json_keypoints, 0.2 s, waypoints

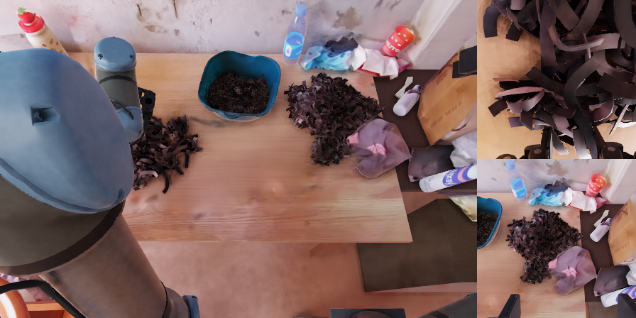R 373 -324 433, 51 1 -86, 1 -100 0, 88. L 525 357 22, 1 34 -94, -100 0 0, 35. Camera 86 13 753, 43 0 -90, 0 -100 0
{"right": {"points": [311.9, -325.0, 536.3, 372.3, -270.6, 433.0, 373.4, -378.2, 432.9]}, "left": {"points": [524.4, 316.5, 135.5, 497.4, 357.0, 22.4, 552.7, 356.9, 22.6]}}

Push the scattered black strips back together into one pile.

{"left": {"points": [522.6, 304.9, 157.2, 494.9, 345.1, 44.1, 550.6, 345.5, 44.3]}}
